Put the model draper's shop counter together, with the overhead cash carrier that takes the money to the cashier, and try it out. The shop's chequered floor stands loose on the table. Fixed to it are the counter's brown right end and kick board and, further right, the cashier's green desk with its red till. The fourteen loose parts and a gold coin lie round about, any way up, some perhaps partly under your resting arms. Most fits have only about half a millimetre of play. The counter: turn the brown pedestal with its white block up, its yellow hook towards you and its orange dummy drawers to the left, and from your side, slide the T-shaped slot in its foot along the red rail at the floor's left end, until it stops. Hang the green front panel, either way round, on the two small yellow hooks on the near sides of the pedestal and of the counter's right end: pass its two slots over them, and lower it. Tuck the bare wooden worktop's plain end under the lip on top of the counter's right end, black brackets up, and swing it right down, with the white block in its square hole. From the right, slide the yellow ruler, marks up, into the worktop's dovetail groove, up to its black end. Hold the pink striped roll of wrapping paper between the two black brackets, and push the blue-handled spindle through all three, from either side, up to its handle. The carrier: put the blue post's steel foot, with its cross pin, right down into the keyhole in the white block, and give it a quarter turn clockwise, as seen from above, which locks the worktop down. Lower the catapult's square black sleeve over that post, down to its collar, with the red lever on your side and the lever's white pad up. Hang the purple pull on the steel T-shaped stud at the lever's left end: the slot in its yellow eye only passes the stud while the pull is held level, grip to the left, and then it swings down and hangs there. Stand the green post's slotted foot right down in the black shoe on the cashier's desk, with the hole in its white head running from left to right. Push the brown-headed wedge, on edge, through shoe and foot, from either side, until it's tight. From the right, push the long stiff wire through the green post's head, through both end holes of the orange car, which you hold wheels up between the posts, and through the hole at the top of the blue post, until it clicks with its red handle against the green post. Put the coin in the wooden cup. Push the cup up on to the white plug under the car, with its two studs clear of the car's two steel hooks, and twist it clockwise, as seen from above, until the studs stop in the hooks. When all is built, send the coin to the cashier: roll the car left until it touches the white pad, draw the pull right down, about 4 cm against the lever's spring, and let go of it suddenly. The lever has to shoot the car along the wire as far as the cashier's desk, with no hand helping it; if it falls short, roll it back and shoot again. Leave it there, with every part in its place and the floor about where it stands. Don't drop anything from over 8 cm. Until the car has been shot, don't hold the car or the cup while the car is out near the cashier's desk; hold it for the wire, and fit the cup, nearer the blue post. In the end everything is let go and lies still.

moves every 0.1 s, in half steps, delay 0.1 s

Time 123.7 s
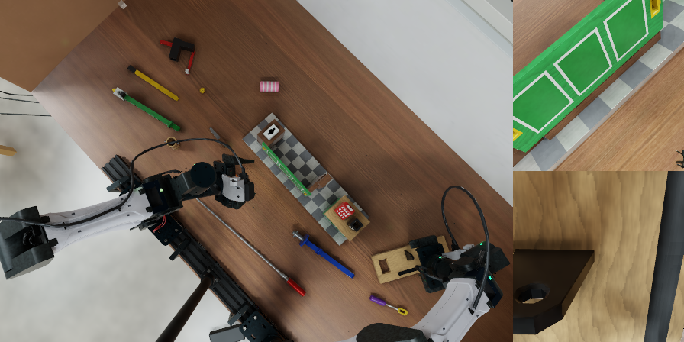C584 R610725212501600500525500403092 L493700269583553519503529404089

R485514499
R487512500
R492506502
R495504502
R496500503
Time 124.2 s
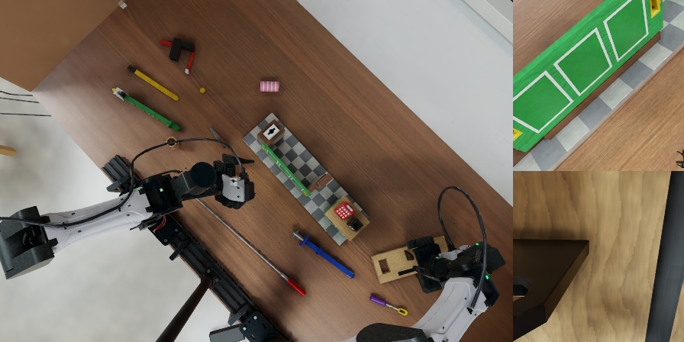C584 R608726211499600499525500403092 L493700269583553519503529404089

hold
hold
R500498504
hold
R500498504
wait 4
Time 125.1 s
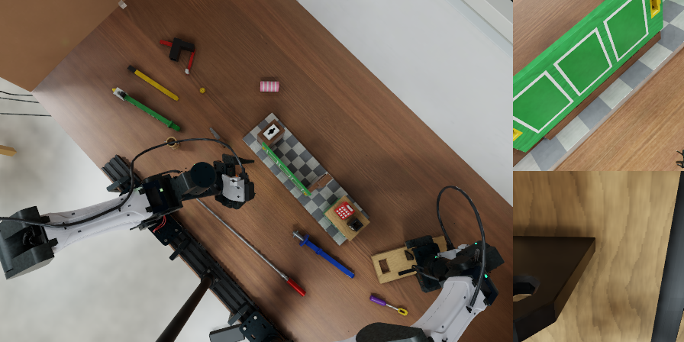C584 R608727212498600499526500403092 L493700269583553519503529404089

R504498497500500500460
R504498497500500500460
R504498497500500500460
R503498499500500500460
R503498499500500500460
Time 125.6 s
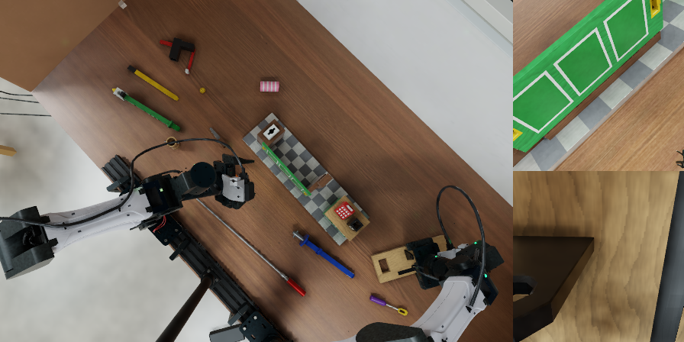C584 R608727212498600499526500403078 L493700269583553519503529404089

hold
R503498499
R504498500
R503498499
R503498499
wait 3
R509438505504504493490 L491468504483484498500
R514376508508508489490 L481436510467468494500
R512348525514514483490 L474400502449454484500
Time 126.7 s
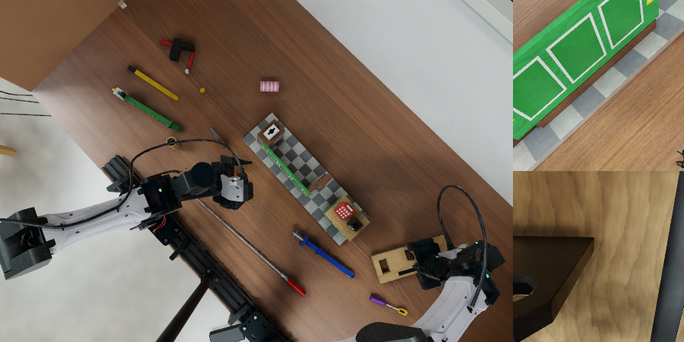C584 R607724212497600498525499403078 L490701268580558518504524403089

R509336543519518478490 L470384493439446478500
R488328569526522473490 L459394487429440480500
R467326596531524471490 L459398487427436479500
R438344614537524477490 L461396488428432477500
R421362617540526481490 L460400490428432477500
